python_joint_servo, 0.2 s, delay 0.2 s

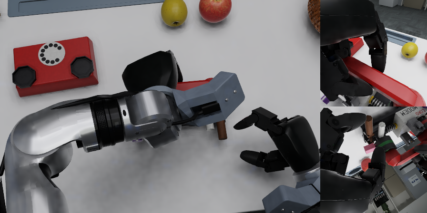R joints 8 -42 21 13 -22 -39 -33, 225 -133 89, 30 73 -61, 76 20 61, 46, tips 3 55 130, 1 110 124, -41 42 60. L joints -75 26 -78 -1 -84 67 80, 315 -25 131, 6 -33 -94, -100 -1 -6, 23, tips 6 -68 119, 2 -105 125, -40 -49 61. Camera 54 30 776, 34 -3 -94, -8 -100 0
right.servo_j([0.140, -0.738, 0.366, 0.227, -0.388, -0.677, -0.568])
right.gripper.move(0.046)
right.move_thumb(0.003, 0.055, 0.130)
right.move_index(0.001, 0.110, 0.124)
right.move_middle(-0.041, 0.042, 0.060)
left.servo_j([-1.311, 0.446, -1.357, -0.019, -1.473, 1.162, 1.400])
left.gripper.move(0.023)
left.move_thumb(0.006, -0.068, 0.119)
left.move_index(0.002, -0.105, 0.125)
left.move_middle(-0.040, -0.049, 0.061)

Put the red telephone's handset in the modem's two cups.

right.gripper.move(0.050)
right.move_thumb(0.003, 0.056, 0.129)
right.move_index(0.001, 0.109, 0.124)
left.servo_j([-1.278, 0.442, -1.328, -0.020, -1.446, 1.196, 1.392])
left.gripper.move(0.006)
